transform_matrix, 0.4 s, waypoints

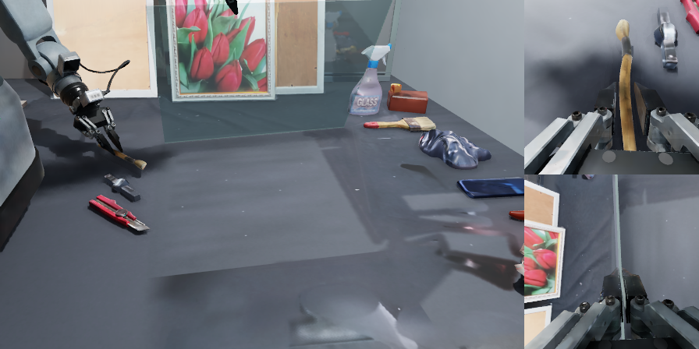R 443 260 348, 35 43 -83, 5 -90 -44, 3. L 157 327 35, 53 -62 -58, -76 -65 0, 19. Camera 352 -604 460, 14 86 -49, 99 -16 0
right matrix: 0.936 0.054 0.349 0.443 -0.109 -0.896 0.430 0.260 0.336 -0.440 -0.833 0.348; gripper: 0.003
left matrix: 0.377 -0.763 0.525 0.157 -0.444 -0.646 -0.620 0.327 0.813 0.001 -0.583 0.035; gripper: 0.019

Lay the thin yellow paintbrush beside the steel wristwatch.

right matrix: 0.936 0.054 0.348 0.443 -0.109 -0.896 0.431 0.261 0.335 -0.441 -0.832 0.348; gripper: 0.000
left matrix: 0.376 -0.763 0.525 0.150 -0.445 -0.646 -0.620 0.331 0.812 0.000 -0.583 0.022; gripper: 0.000
